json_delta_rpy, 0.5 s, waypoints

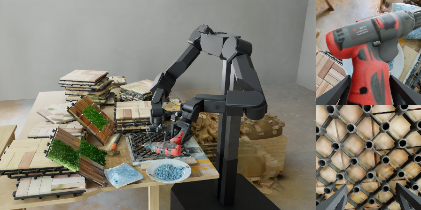R 409 99 42, 4 21 -98, 98 -21 0, 74. L 417 396 187, 50 23 -83, 42 -91 1, 57. Camera 984 1687 878, -32 -88 -34, -94 34 0

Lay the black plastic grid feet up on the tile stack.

{"right": {"position": {"x": -0.3, "y": 0.5, "z": 0.5}, "rotation": {"roll": 0.1, "pitch": -0.2, "yaw": 0.2}, "grip": 0.12}, "left": {"position": {"x": -0.1, "y": -0.1, "z": -0.3}, "grip": 0.16}}
